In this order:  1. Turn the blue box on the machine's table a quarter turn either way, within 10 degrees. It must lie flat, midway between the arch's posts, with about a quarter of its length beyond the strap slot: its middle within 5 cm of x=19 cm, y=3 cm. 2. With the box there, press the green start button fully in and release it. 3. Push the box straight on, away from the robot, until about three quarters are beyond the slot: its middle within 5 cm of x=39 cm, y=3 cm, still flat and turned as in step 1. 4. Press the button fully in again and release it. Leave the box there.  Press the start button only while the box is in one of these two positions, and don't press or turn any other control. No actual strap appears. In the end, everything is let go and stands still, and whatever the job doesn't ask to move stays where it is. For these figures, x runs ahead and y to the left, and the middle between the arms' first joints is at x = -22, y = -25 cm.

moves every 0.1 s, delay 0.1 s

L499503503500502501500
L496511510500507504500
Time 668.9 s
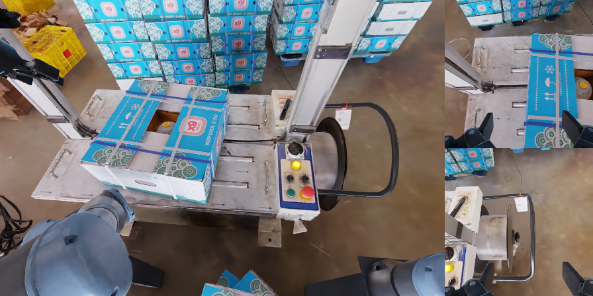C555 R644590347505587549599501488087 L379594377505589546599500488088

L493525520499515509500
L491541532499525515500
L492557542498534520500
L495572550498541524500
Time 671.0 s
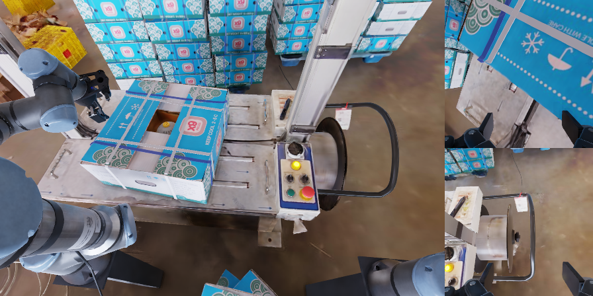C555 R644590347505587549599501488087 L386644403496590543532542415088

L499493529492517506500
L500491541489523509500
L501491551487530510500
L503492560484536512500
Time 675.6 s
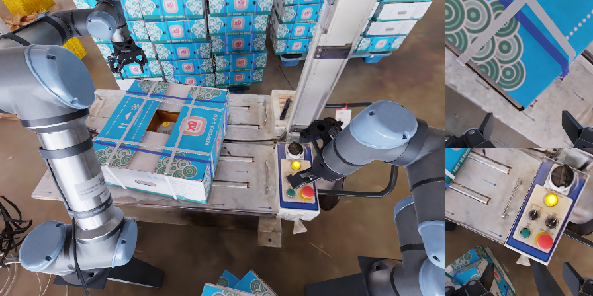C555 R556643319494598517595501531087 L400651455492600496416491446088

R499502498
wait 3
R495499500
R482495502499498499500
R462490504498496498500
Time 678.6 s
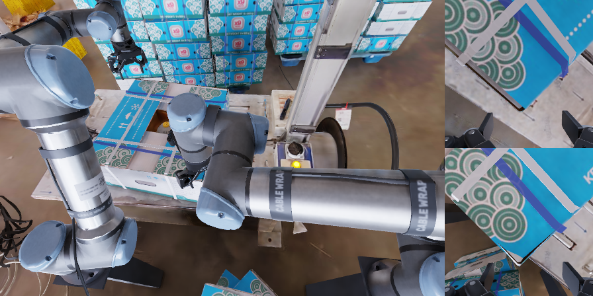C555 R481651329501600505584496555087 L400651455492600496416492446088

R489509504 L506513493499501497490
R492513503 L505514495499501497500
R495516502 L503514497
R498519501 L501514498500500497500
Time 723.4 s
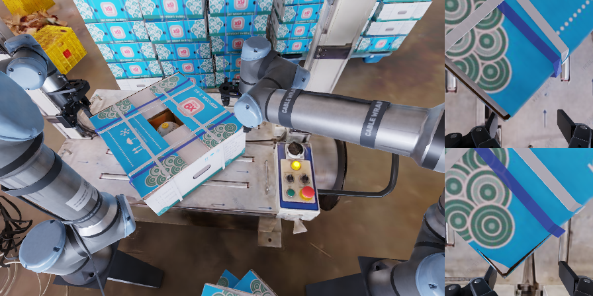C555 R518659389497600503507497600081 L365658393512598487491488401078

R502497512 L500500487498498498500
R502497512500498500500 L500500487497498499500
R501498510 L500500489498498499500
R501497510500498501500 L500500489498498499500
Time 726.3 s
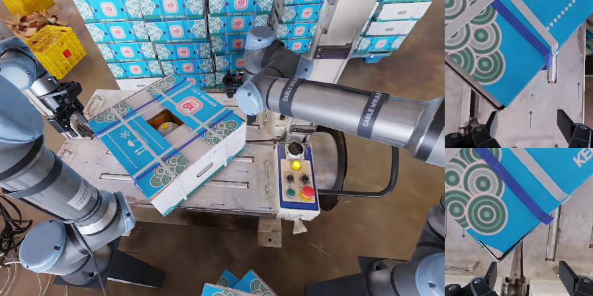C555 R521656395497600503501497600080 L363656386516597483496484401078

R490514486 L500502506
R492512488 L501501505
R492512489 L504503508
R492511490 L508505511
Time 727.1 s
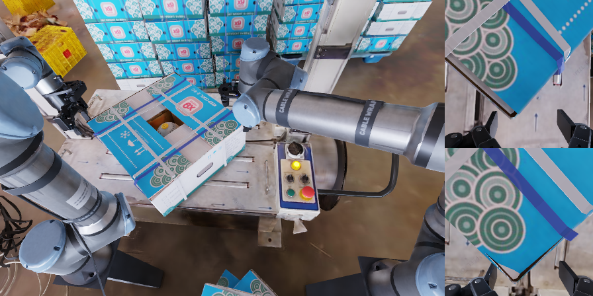C555 R517661391497600504501496600080 L365658389516597483496484401078

R494507497 L509504506
R496504500 L507501501
R496502502 L505500498
R497501504 L503499496
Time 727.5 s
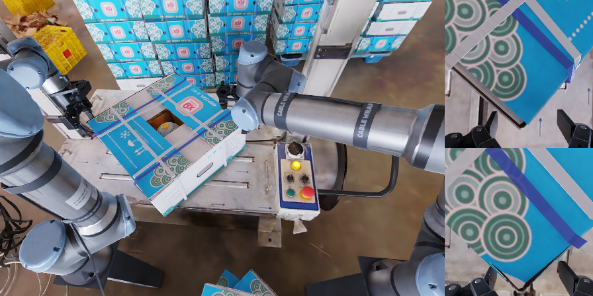C555 R516662390497600504501496600080 L368659391516597483496484401078

R498500504 L502499495
R500500505 L501499494499499500500
R501500505500499500500 L501499494
R501500505 L500500493
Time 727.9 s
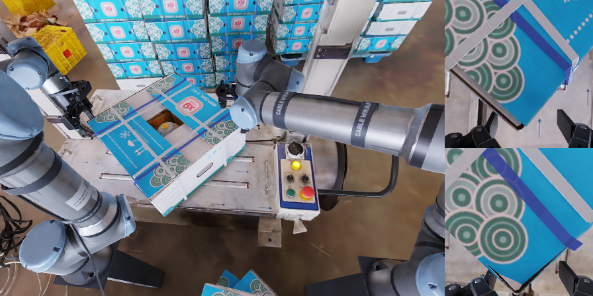C555 R515662391496600504501496600080 L368659391516597483496484401078

R501500505 L500500493499498499500
R501500505500498500500 L499500493
R501499506 L500500492
R501499507 L500500491
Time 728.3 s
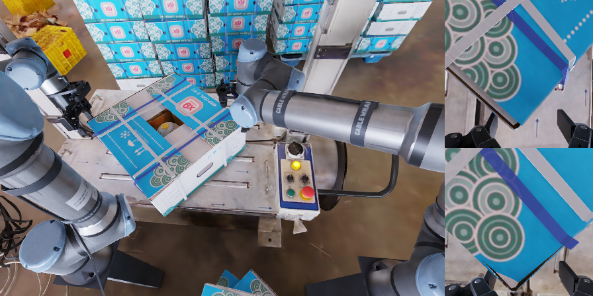C555 R516662391496600503500497600081 L368658390517597483497483401078

R501498508 L500500490500498500500
R501498509500498500500 L500500489
R501497510 L500500489
R501497510 L500500488499498500500
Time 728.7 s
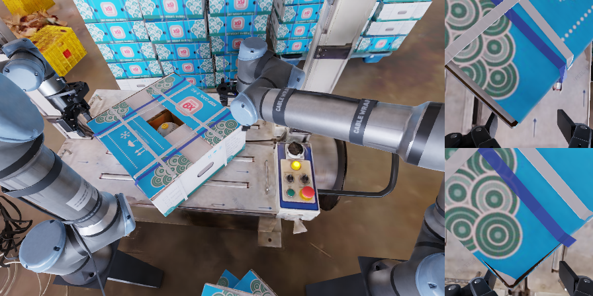C555 R516661393496600503499497600081 L367658388517597484498484401078

R501497511501498500500 L500500488
R501497511 L500500487499498500500
R501497511501497500500 L500500487499497499500
R501497511 L500500487
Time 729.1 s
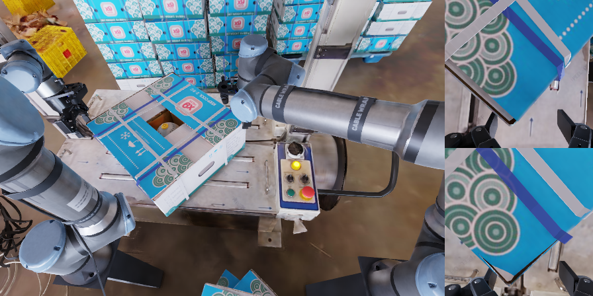C555 R517661395497600503497497600081 L367658386517597484500484401079

R501496511 L500500487
R501496511500498500500 L500500486499498500500
R501496511 L500500486499498500500
R500496511500498500500 L501500486499498500500
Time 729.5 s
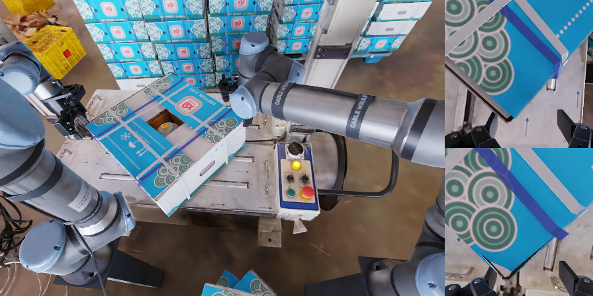C555 R517660397497600503495496600081 L366658383518597484502483401078

R500497511500497501500 L501500486499497500500
R500497511 L501500487
R500497511 L501500487
R500497511500498500500 L501500487500498499500
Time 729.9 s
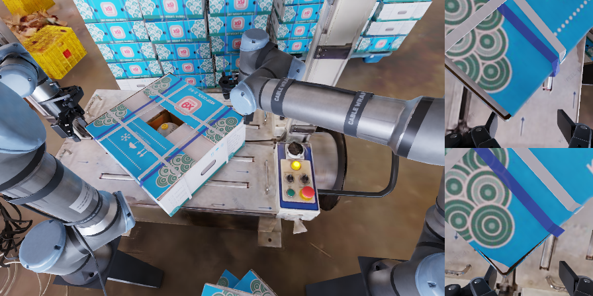C555 R518659399496600503493497600081 L366657381517597484504483401079

R500496511501498500500 L501500487500498499500
R500497509 L501501489
R500497509 L501501489499498500500
R500498509500498500500 L501501490
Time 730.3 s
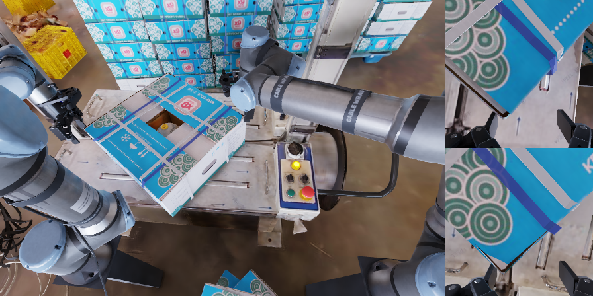C555 R518658401496600503492497600081 L366657379518597485505484402078

R500498508 L501501491
R500498508 L501501490499498500500
R499498507 L501501490
R499498507500499500500 L502501491
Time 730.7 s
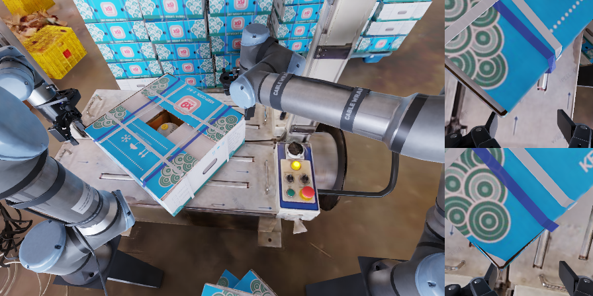C555 R519657403496600503490497599081 L365657377518597485507483402079

R499499506 L502501492
R499499506 L502501492
R499499505501499501500 L502501493
R499499505 L502501493499499499500
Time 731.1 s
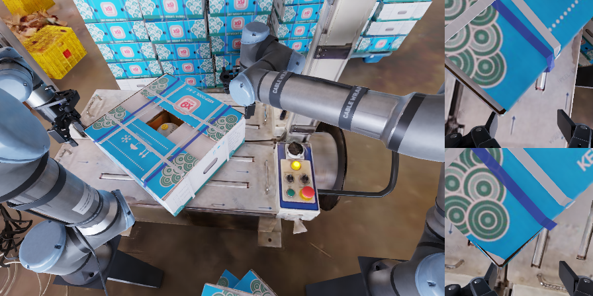C555 R519657404496600503489497599081 L365657376518597485508483402079

R499499505 L502501493
R499499506501499500500 L502501493
R501497503 L500499495
R503495501 L498497497
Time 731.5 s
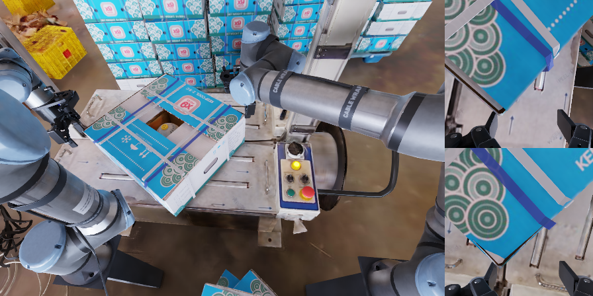C555 R519657404496600503489497599081 L365657375518597485508483402078

R503496500 L498497498
R503496500 L498497499
R502497499 L499498500
hold
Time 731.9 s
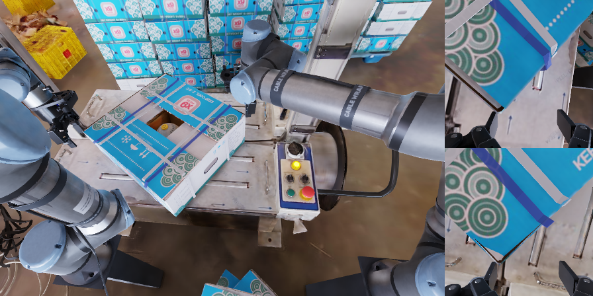C555 R519656405496600504488496599080 L365656374519597484509482402078

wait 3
R498504496 L502501504
R497509492 L504503508
R495513488 L505505513
R493515486 L507506516
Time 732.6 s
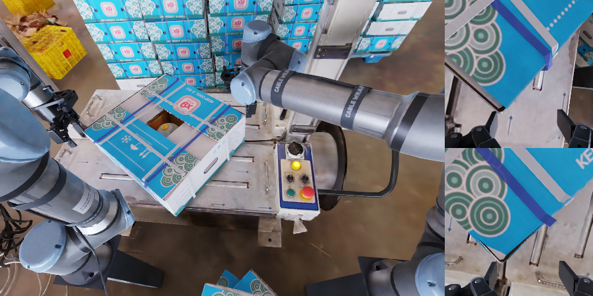C555 R520656404496600503488496599080 L365656374519597484508482402078

R494512488 L506505513
R493513488 L507505513
R492513488 L508505513
R491515488 L509506514
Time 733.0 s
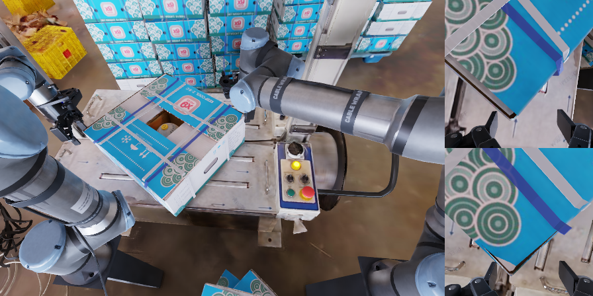C555 R518660401496600503488496599080 L367658378519597484508482402078

R491513489 L509505513
R492509493 L507503508
R494505497 L506501504
R495502501 L504500500
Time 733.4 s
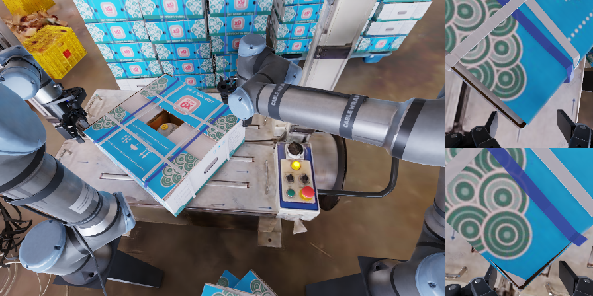C555 R516662398496600504488496599080 L369659381519597484508482402078

R496501503 L504499498
R497500504 L503499496
R498500505 L502499495
R499500505 L502499494500499500500
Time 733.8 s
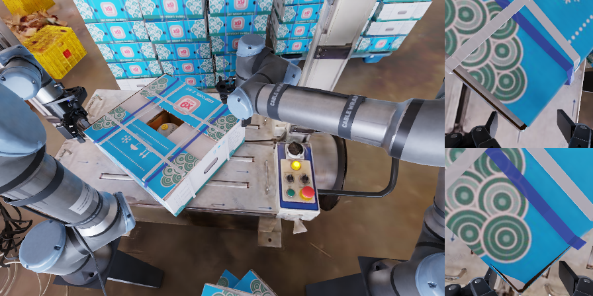C555 R515662399496600504488496599080 L369659381519597484508482402078

R499500506499499500500 L501500493
R500500506 L501500493
R500500506 L500500493500498500500
R500500506500498500500 L501500492
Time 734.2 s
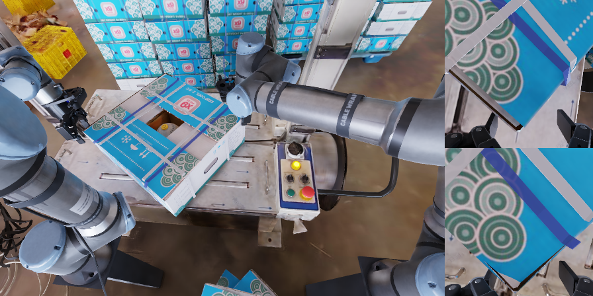C555 R515662400496600503488496599080 L369658379519597485509483402078

R500500506 L501500491
R500500506 L501500491500498500500
R500499507500498500500 L501500490
R500499509 L501500489
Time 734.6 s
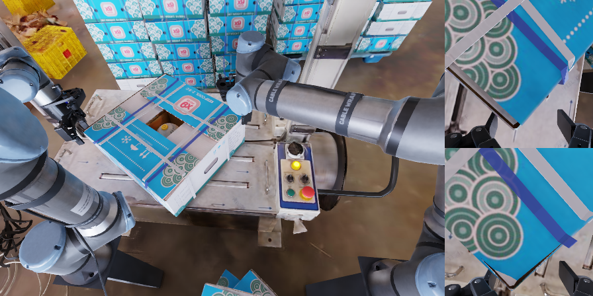C555 R515661401496600503486497599081 L369658378519597485511483402078

R499498510 L501500488500498500500
R499498510500498501500 L501500488
R499497511 L501500487499498499500
R499497511501498501500 L501500487499498499500
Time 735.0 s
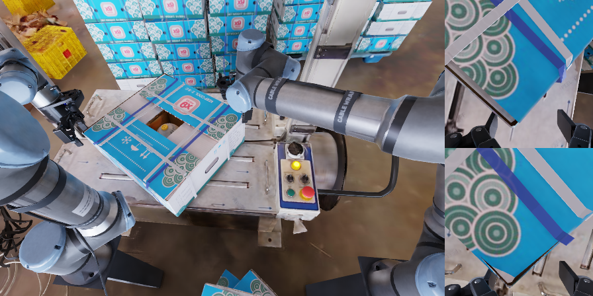C555 R516661402496600503485497599081 L369658376519597486512484402078

R499497511501498500500 L502500487499497499500
R499497511501497500500 L502501486
R499497512 L502501486
R499496512 L502501486499498500500
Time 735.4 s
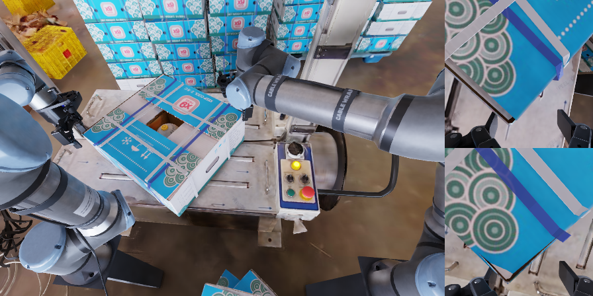C555 R516660404496600503483497598081 L368658374519597486514483402079

R499496512500498501500 L502501486499498500500
R499496511 L502500486
R498497511500498501500 L502500486499497500500
R498497511 L503500486
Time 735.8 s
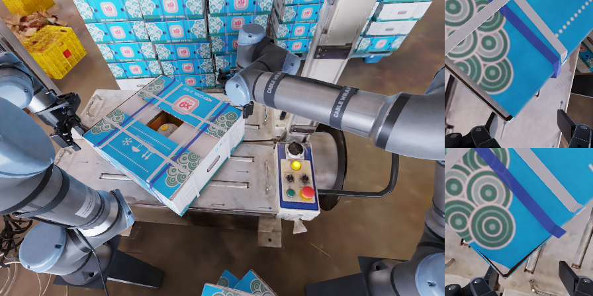C555 R516659407496600503481497598081 L368657371519597486516483403079

R498497511501497500500 L503500486
R498497512 L503500486500498499500
R498497511 L503501487500498499500
R498497510 L502501489
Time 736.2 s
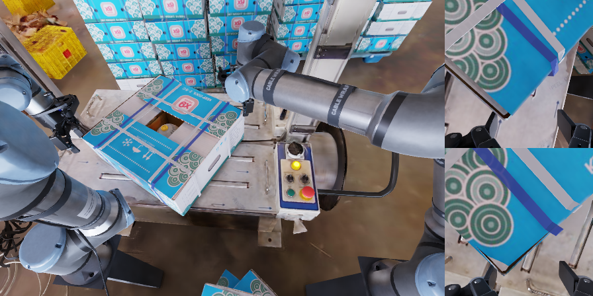C555 R516659409496600503479497598081 L368657368519597487518483403078

R498497509500498501500 L502501490
R498498509 L502501490499498499500
R498498508 L502501491
R498498508 L503501490
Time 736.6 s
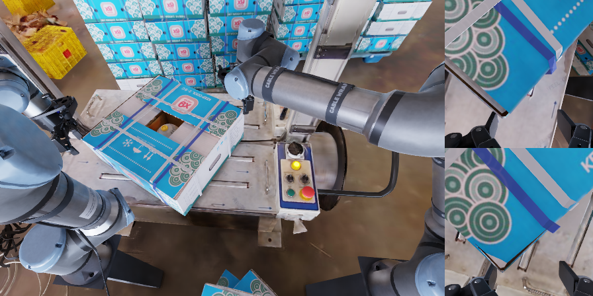C555 R517658410496600502478497597081 L368657367520597487519484403078

R498498507500498500500 L503501491
R498498507 L503501491499499500500
R498499506 L503501492
R498499506 L503501492
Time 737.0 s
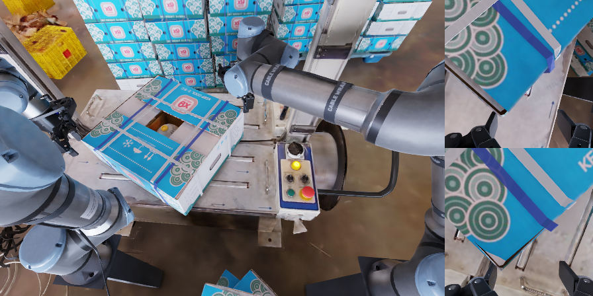C555 R517657412496600502476497597081 L368657365520597487520483403079

R498499506 L503501492499499499500
R498499506 L503501492
R498499506 L503501493500499499500
R498499506501499501500 L503501493
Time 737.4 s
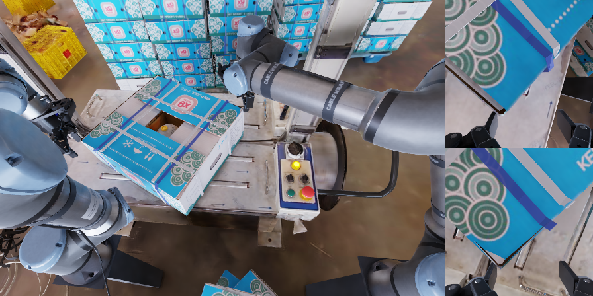C555 R517657413496600502476497597081 L368657364520597487521483404078

R498499505 L502501494
R500498503 L500499496
R502496501 L498497499
R502496501 L498497499
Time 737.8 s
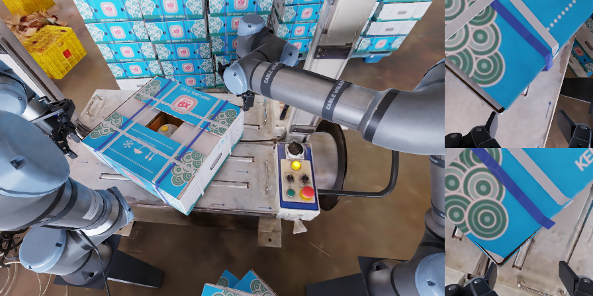C555 R517657413496600502475497597081 L368657363520597488521484404078

R502497500 L498498500
R502498500 L499498500
hold
hold
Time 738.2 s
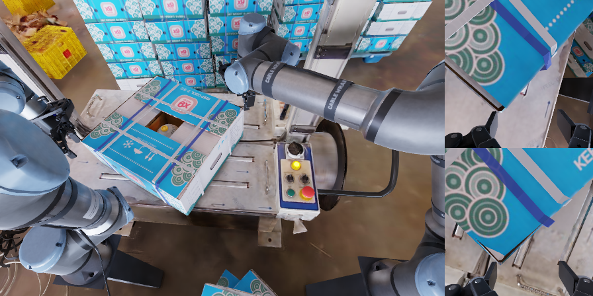C555 R517656413496600503475496597080 L368656363521597487521483404078

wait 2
R499504496 L501502505
R497508492 L503504510
R496512488 L504506514
R495515485 L506507517
R494516484 L507507518
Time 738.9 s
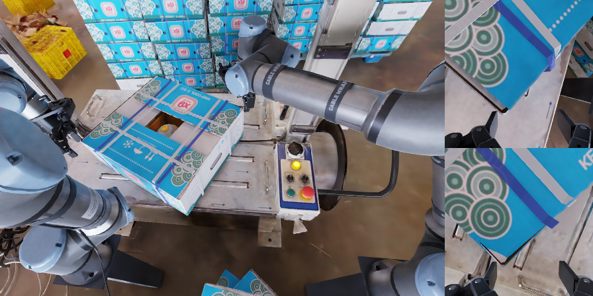C555 R517657412495600503475496597080 L368657364521597487521483404078

R493517484 L508507519
R492517484 L509508519
R493514487 L508506515
R494510492 L507504510
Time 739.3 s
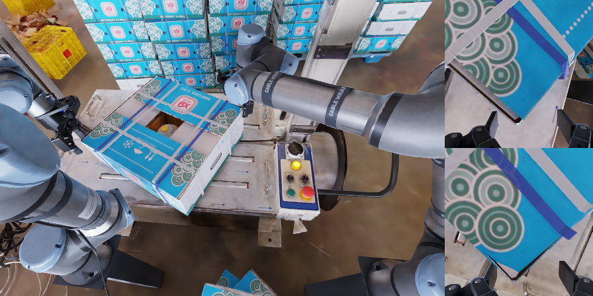C555 R516661409495600503475496597080 L370658368521597487521483404078

R495505496 L505502504
R496502500 L505500501
R496500502 L504499498
R496500503 L503499497
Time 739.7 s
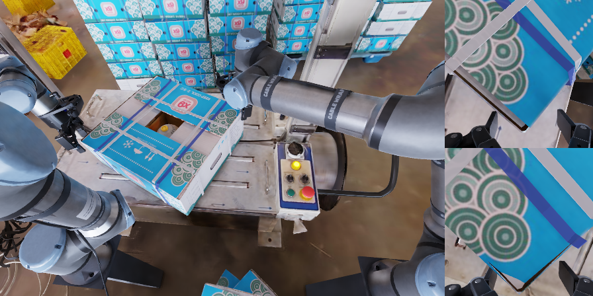C555 R514663407495600503475496597080 L371659370521597487521483404078

R497500504 L503499495500499500500
R498501504 L503500494
R499500504499499499500 L502500493
R499500505 L501501493500498500500
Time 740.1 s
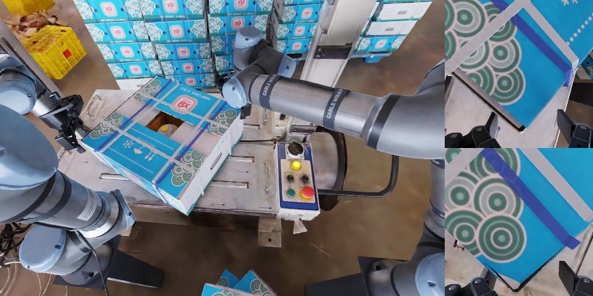C555 R513662408495600503475496597080 L372658369520597488521483404078

R499500505 L501501493
R499500506500498500500 L502501492
R499499506 L502501492499498501500
R499499507 L502501491
